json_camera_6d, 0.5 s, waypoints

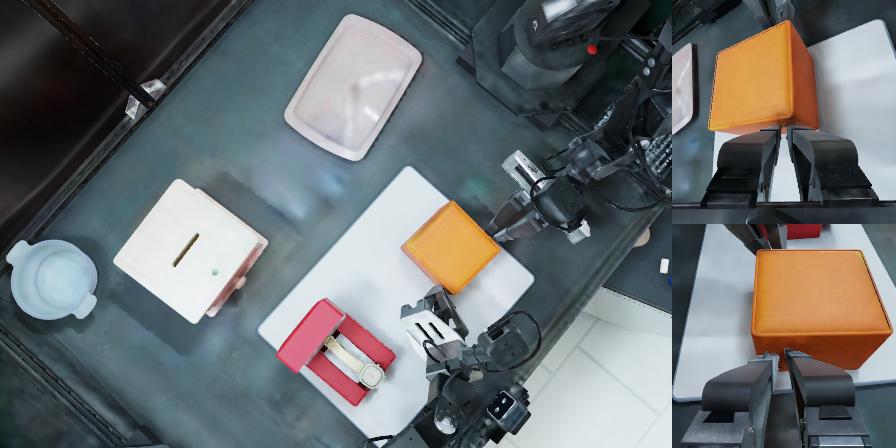R 237 14 790, -62 60 51, -67 -74 5, 0. L 154 103 775, 22 -63 74, 59 69 41, 2. Camera 848, 0 -10 -100
{"right": {"position": [0.237, 0.014, 0.790], "rotation": [-0.410, 0.306, -0.859, -0.668, -0.742, 0.055], "gripper": 0.000}, "left": {"position": [0.154, 0.103, 0.775], "rotation": [0.773, -0.346, -0.531, 0.593, 0.691, 0.413], "gripper": 0.002}}

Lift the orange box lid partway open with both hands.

{"right": {"position": [0.232, 0.021, 0.770], "rotation": [-0.415, 0.288, -0.863, -0.662, -0.746, 0.069], "gripper": 0.000}, "left": {"position": [0.153, 0.094, 0.763], "rotation": [0.731, -0.399, -0.553, 0.623, 0.721, 0.303], "gripper": 0.003}}
